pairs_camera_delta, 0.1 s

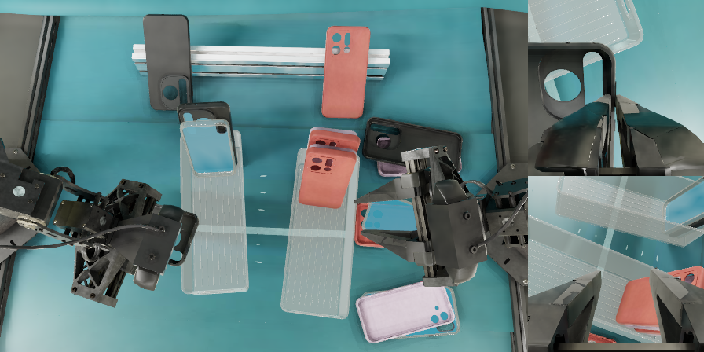R 129 49 570, -78 13 62, -18 -98 -2, 34. L -156 112 648, 33 43 84, -31 89 -33, 2. Camera 790, -2 -28 -96

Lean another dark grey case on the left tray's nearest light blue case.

R: position x=-13 y=+17 z=-21 rotation rx=+5.9 ry=-2.9 rz=-3.8 grip=+1 | L: position x=+13 y=+10 z=-8 rotation rx=-0.3 ry=+3.5 rz=+5.0 grip=-2
